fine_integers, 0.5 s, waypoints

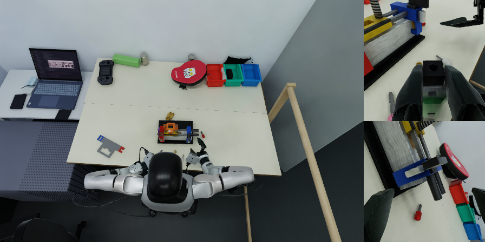R 257 -120 104, 88 41 -24, 39 -35 85, 81. L 185 44 89, 55 -80 -25, -83 -56 0, 20. Camera -155 -40 1126, 48 0 -88, 3 -100 2
25673,-12006,10438,16097,15122,16516,8098,18453,4425,8940,18740,-9881,14445,2000

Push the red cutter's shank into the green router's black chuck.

26493,-15381,7985,23628,10887,15328,8180,18463,4449,8940,18741,-9868,14449,0
